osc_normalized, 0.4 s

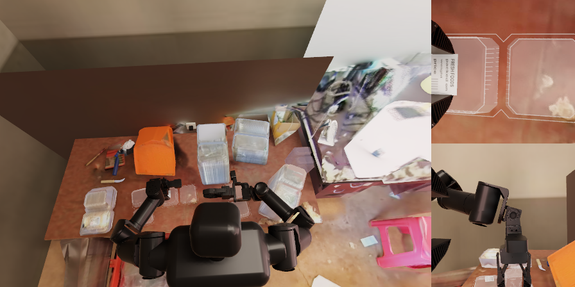R 309 60 306, 1 100 0, 0 0 -100, 51. L 389 321 72, 0 -1 -100, -99 -10 0, 49. Camera -36 -8 1497, 49 -1 -87, -5 -100 -2

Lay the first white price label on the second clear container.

[0.000, 0.000, 0.000, 0.000, 0.000, 0.000, -0.09, -0.003, -0.006, -0.015, -0.005, -0.003, -0.010, 0.10]
